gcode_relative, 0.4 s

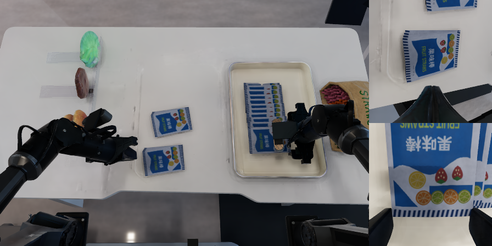R 246 -279 50, 12 5 -99, 99 2 12, 72. L 181 145 107, 7 -55 -83, 14 -82 55, 0. Camera -25 -1 857, 36 2 -93, 1 -100 -1

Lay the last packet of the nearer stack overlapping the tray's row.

T1 G91 G1 X0.6 Y-2.3 Z-12.0 A0.0 B0.0 C0.0 S66.0
T2 G91 G1 X-0.4 Y-0.2 Z0.1 A0.2 B0.1 C0.0 S0.0
